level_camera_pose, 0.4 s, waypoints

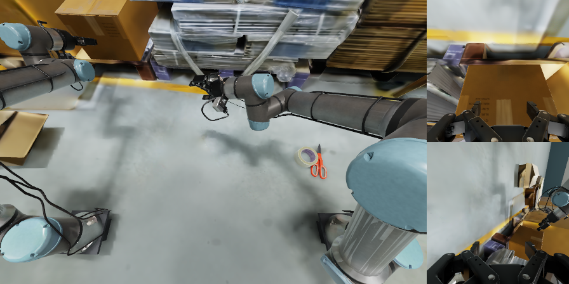R -76 531 485, -77 50 40, -53 -85 4, 87. L -623 495 769, 7 58 81, -100 0 9, 87. Camera 854, -1 91 41, 100 1 0
R481633371423550540447415504087 L344624442507558581400500509087

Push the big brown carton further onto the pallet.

done
